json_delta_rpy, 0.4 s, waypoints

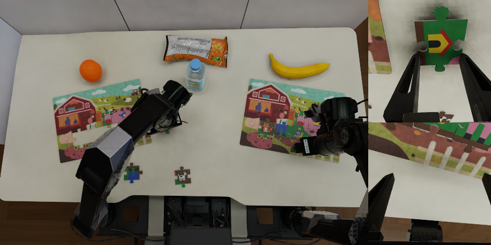R 222 -331 68, 0 1 -100, 11 -99 -1, 97. L 292 102 20, 0 0 -100, 31 -95 0, 44. Camera 147 -2 849, 19 5 -98, 1 -100 -5

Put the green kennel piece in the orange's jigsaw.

{"right": {"position": {"x": -0.4, "y": 0.1, "z": 0.1}, "rotation": {"roll": -0.4, "pitch": 0.0, "yaw": -0.1}}, "left": {"position": {"x": -1.5, "y": 33.7, "z": 3.9}, "rotation": {"roll": 0.0, "pitch": -0.2, "yaw": 27.2}, "grip": 0.39}}
